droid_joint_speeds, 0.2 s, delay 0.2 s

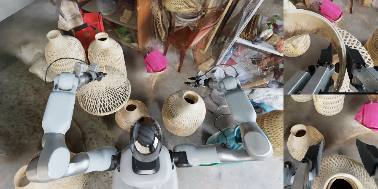R joints -57 -38 24 92 97 -21 -52, 516 -336 780, 54 55 -63, 72 -70 0, 50. L joints 49 66 -25 -97 -132 33 40, 502 244 914, 65 -40 -65, -52 -85 0, 17. Camera -82 18 1651, 49 -1 -87, -3 -100 -1

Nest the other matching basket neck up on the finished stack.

[0.27, 0.28, -0.55, -0.10, -0.31, 0.20, 0.03, 0.45, 0.02, 0.35, 0.35, 0.04, -0.19, -0.16, 0.19, 1.00]
